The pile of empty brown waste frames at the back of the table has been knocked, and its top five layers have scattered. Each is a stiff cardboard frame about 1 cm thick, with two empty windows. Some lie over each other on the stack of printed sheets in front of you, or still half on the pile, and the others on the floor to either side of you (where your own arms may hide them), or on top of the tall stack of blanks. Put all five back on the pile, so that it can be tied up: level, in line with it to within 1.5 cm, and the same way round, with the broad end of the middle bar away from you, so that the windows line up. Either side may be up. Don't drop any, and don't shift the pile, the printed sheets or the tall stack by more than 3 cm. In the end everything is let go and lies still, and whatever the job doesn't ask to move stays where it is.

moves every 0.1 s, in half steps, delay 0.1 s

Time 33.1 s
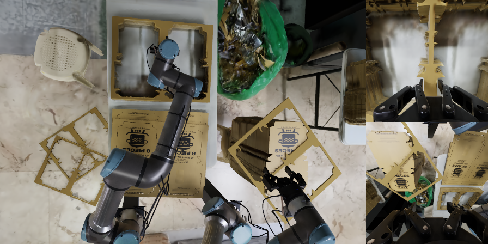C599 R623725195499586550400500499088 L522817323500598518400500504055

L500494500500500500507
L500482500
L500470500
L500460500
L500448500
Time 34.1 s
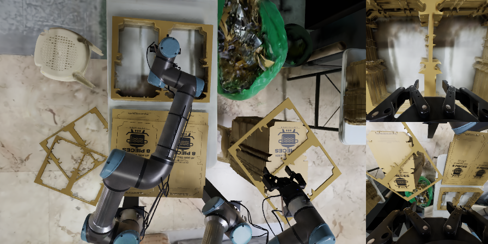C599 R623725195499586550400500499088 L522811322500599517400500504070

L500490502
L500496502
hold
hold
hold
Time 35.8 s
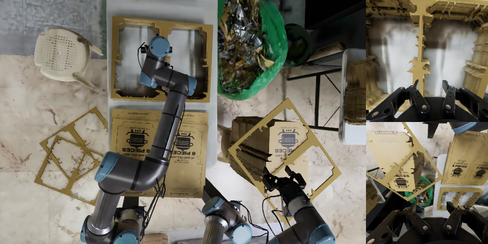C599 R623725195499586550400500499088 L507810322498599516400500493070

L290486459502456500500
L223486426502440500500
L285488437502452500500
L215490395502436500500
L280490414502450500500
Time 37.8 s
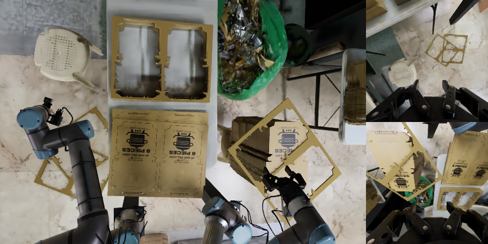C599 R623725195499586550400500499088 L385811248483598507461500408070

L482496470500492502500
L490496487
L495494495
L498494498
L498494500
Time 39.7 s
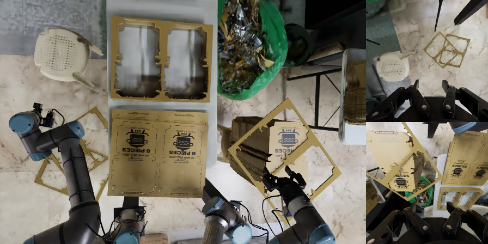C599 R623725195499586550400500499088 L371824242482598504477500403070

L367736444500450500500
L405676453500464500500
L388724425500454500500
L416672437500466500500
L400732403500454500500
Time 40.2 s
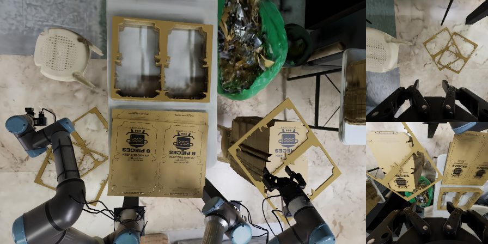C599 R623725195499586550400500499088 L351859234482598499503500400070

L424680420500464500500
L412742379500452500500
L436688402500462500500
L429748356500452500500
L449694384500462500500
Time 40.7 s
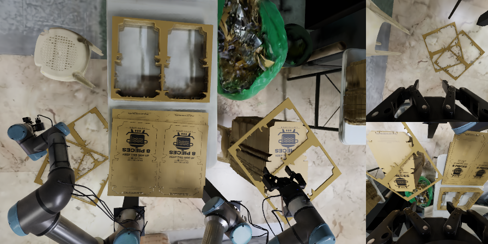C599 R623725195499586550400500499088 L339887222483598496523500403070

L451750335500452500500
L466694370500462500500
L475746320500450500500
L484690357500462500500
L499738308500452500500
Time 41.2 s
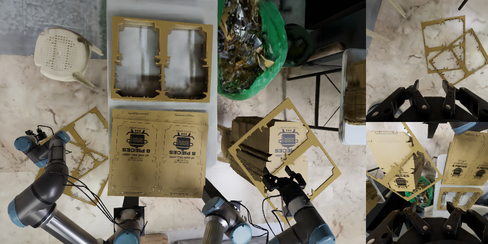C599 R623725195499586550400500499088 L331923199485598492546500411070

L505682350500462500500
L525724303500454500500
L523672347500464500500
L547706306498456500500
L539656349498466500500
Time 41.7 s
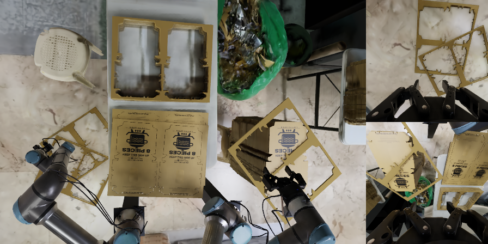C599 R623725195499586550400500499088 L332954173487598489564500423070

L565686313498458500500
L555640357500468500500
L578662325500462500500
L598670308500458502500
L583638345500466502500
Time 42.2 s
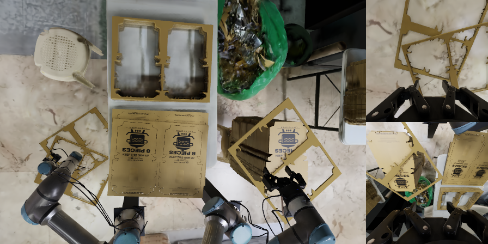C599 R623725195499586550400500499088 L340978149489598486578499437070

L597636339498464502500
L598624351498468500500
L596610365498470500500
L580586392498476500500
L556558427500484500500
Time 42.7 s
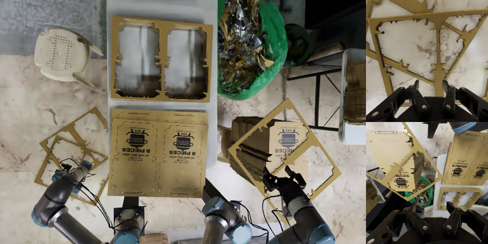C599 R623725195499586550400500499088 L354998125491598483588500452070

L534534457500490500500
L519518477
L510510488
L505506493
L503504495
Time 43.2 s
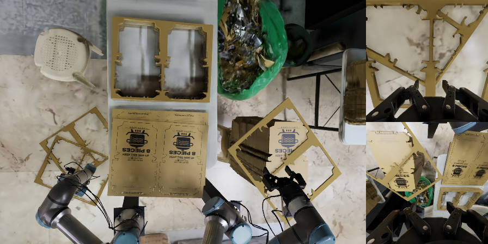C599 R623725195499586550400500499088 L359999118492598483590500457070

L504502497
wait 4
L500510500
L500518498
L500528498
L498532498
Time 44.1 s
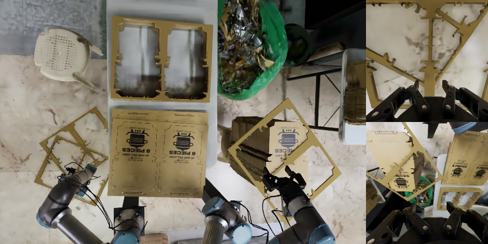C599 R623725195499586550400500499088 L360999118492598483590500457070

L498536498
L498536498
L498538498
L500538498
L500536498
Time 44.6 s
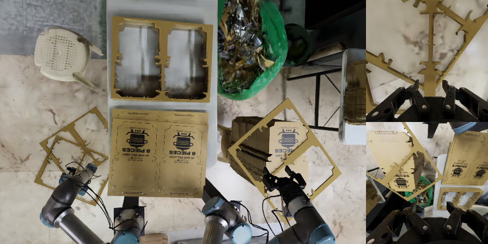C599 R623725195499586550400500499088 L360999117492598483590500457070

L500532498
L498526500
L498522500
L498514500
L498508500
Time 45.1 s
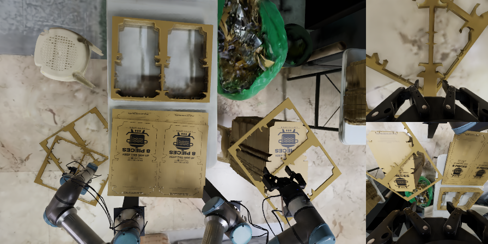C599 R623725195499586550400500499088 L360999117492598483590500457070

L498504500
hold
L500500500500500500460
L500500500500500500460
L500498500500500500460
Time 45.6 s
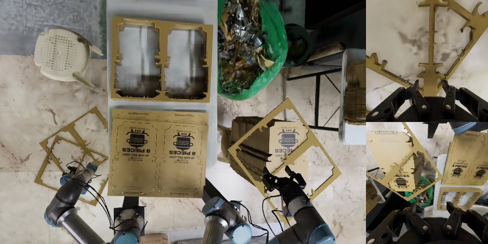C599 R623725195499586550400500499088 L360999117492598483590500457070

hold
L500496500500500500460
L500494500500500500461
L498490500500500500460
L496486503500500500460
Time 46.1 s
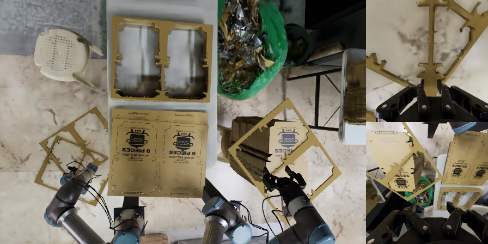C599 R623725195499586550400500499088 L360999117492598483590499457040

L494474503
L494466503
L494458503
L496452503
L496450503
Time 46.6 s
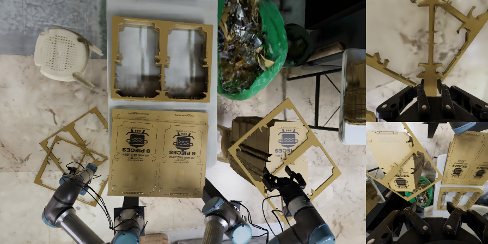C599 R623725195499586550400500499088 L360999117493598483590499457040

L496448503
L496448503
L494448503
L494458503
L494470503
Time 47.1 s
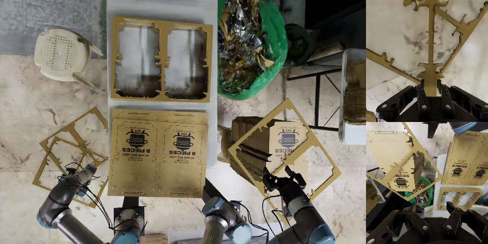C599 R623725195499586550400500499088 L360999117493598483590499457040

L496482503
L496490503
L496494503
L496496503
L496498503
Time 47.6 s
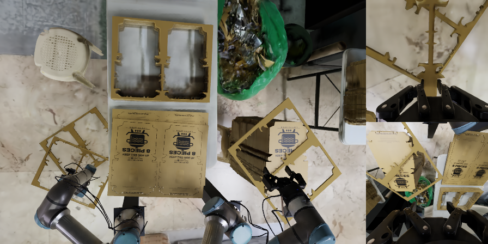C599 R623725195499586550400500499088 L360999117493598483590499457040

hold
hold
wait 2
L495496507500502500490
L478480527500508500490
L452452559500518498490
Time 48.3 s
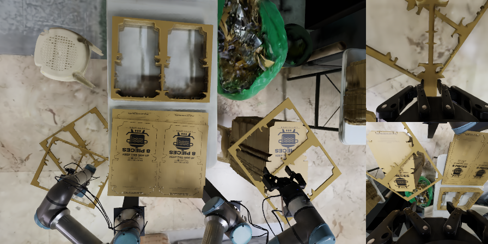C599 R623725195499586550400500499088 L359999117492598483590500457040

L421416602502530498490
L395374644501544496490
L375332685503556495490
L398358654502548498490
L394324680501556496490
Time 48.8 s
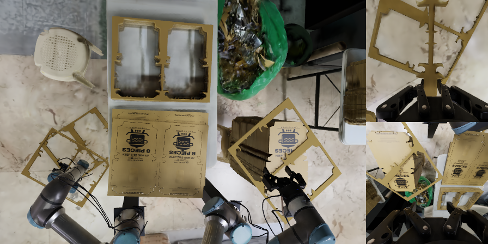C599 R623725195499586550400500499088 L349990131491598485584499445040

L426366634502542498490
L419322671501554496490
L418272707501566496490
L437306672502556498490
L458352629502542498490
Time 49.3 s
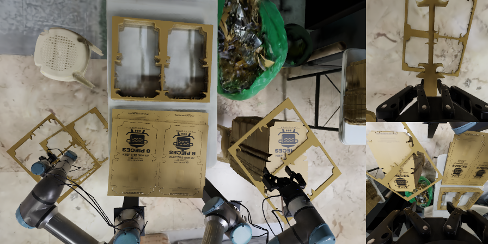C599 R623725195499586550400500499088 L333962159489599489563498422040

L465316650502550498490
L472258686502564498490
L478288661502556498490
L487334623502544498490
L501296639500554498490
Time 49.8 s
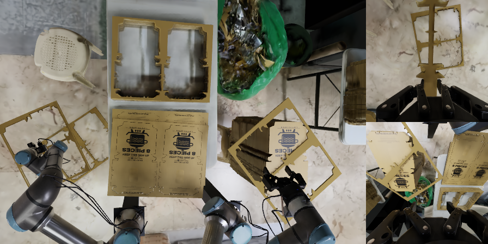C599 R623725195499586550400500499088 L327935182487599493541499409040

L519238665500568498490
L522272640500558500490
L521324606502544500490
L538290614502554500490
L562240627502566500490
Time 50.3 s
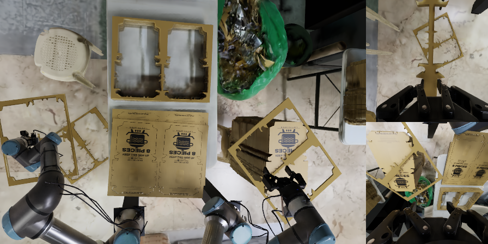C599 R623725195499586550400500499088 L328901204486599497512499401040

L557276607500558500490
L581232614500568500490
L566302580500552500490
L588272579500560502490
L607250574502566502490
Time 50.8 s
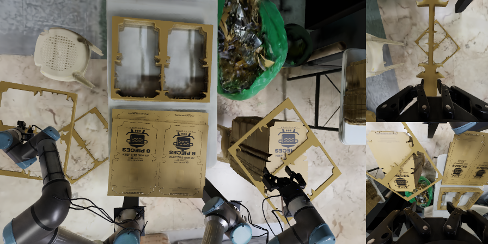C599 R623725195499586550400500499088 L336866221486599502481500402040

L591296556502554502490
L604282550502560502490
L610286537500560502490
L617288528500560502490
L613304516500556502490
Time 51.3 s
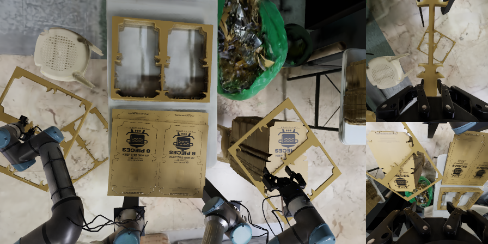C599 R623725195499586550400500499088 L351833230487599507452500412040

L600336508500548502490
L577380501500536502490
L550424499500524502490
L530458498500514500490
L516480498500508500490
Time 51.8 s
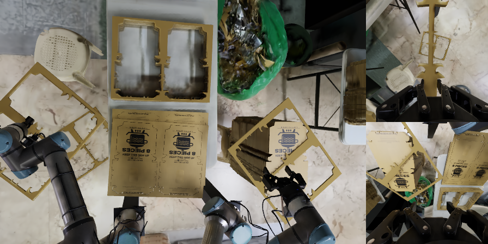C599 R623725195499586550400500499088 L364810232488599511433500425040

L510492499
L506496499
L504500499
hold
hold
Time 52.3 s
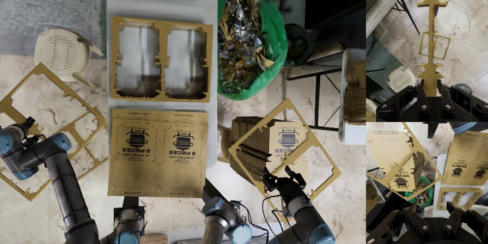C599 R623725195499586550400500499088 L365808231488599511431500427040

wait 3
L508498517
L531496562500508500490
L571492629500518500490
L626488707500532500490
L614490682500528500490
L670488733500538502490
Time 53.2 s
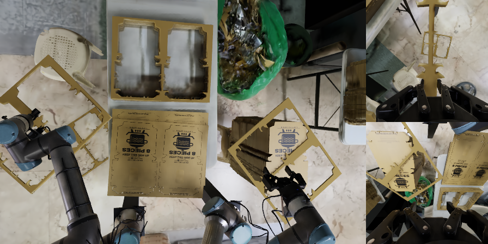C599 R623725195499586550400500499088 L373807244489599512427500432040

L636492675500530502490
L705492724502540502490
L663494671500532500490
L745494718500542500490
L697496666500534500490
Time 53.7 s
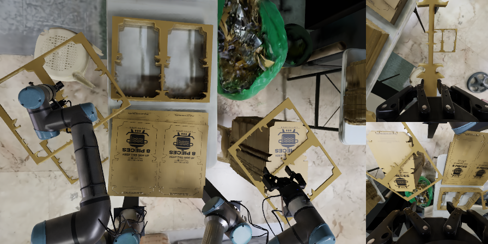C599 R623725195499586550400500499088 L395805272490599514417500445040

L783496701500544500490
L725498650500534500490
L673500609500526500490
L744502627500534500490
L693502594500526500490
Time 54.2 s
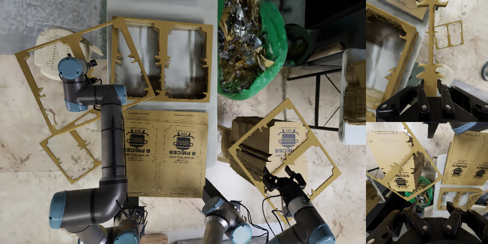C599 R623725195499586550400500499088 L431804300494599516407500463040

L793504618502540500490
L737504590502532500490
L810506594502540500490
L741506565500530500490
L791508558500536500490
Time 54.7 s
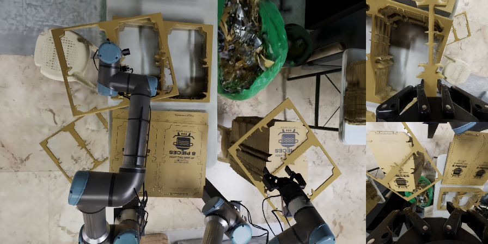C599 R623725195499586550400500499088 L469804316497598517402500480040

L719508538500528500490
L749508530500530500490
L741510519500530500490
L710508511500526500490
L652508505500518500490
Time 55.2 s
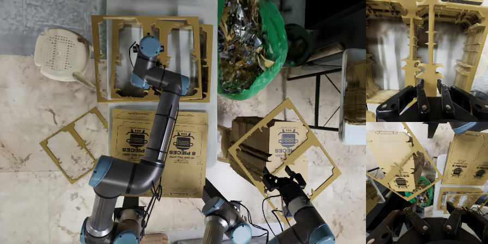C599 R623725195499586550400500499088 L506805322499598518400500496040

L593506503500512500490
L549504501
L524504501
L510504501
L506504501
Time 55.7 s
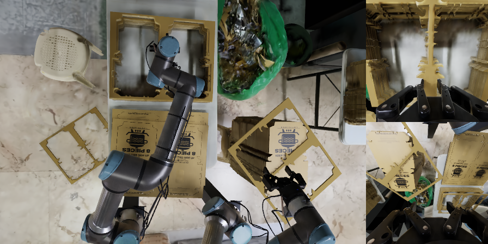C599 R623725195499586550400500499088 L521805322501598518400500503040

hold
hold
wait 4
L498506498
L496514499
L495520497
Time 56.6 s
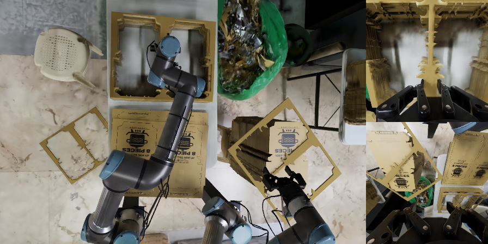C599 R623725195499586550400500499088 L522806323501598518400500503040

L495524497
L495526497
L496526499
L498526498498500500490
L498526500
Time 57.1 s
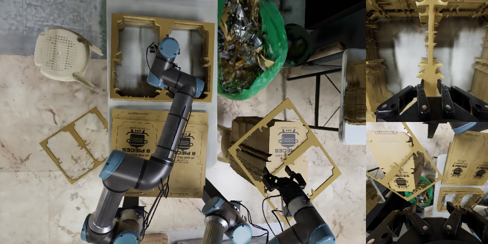C599 R623725195499586550400500499088 L522810322501598518400500503040

L498528500
L498530500
L498524500
L498522500
L498516500500498500530
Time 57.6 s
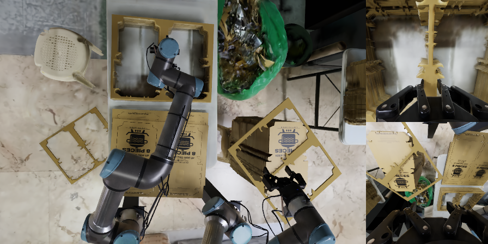C599 R623725195499586550400500499088 L522814322501599517400500503040

L498512500500498500530
L498508500500498500530
L498504500500500500530
L498500498500500500523
L498494498500500500508
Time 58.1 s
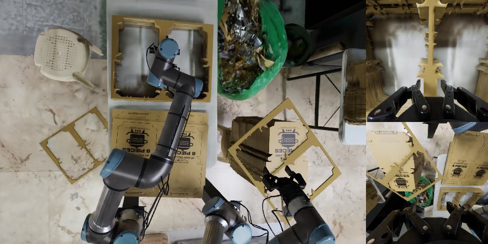C599 R623725195499586550400500499088 L522815322501599517400500503066

L498480498
L498466500
L498454500
L500444502
L500442502
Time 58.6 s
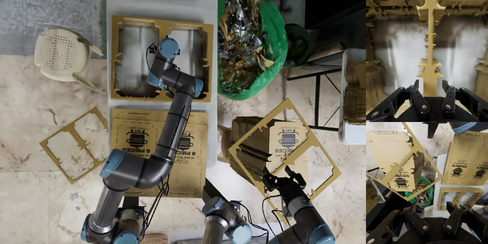C599 R623725195499586550400500499088 L521813322500599517400500503070

L500454502
L500466500
L500476500
L500484500
L500488500
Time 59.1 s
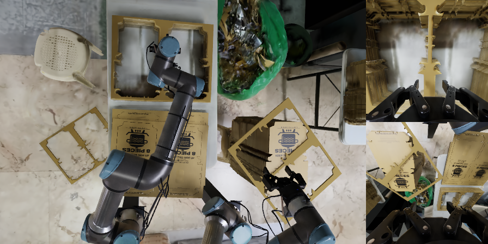C599 R623725195499586550400500499088 L521808322500599517400500503070

L500490502
L500490502
L500492500
L500496500
hold
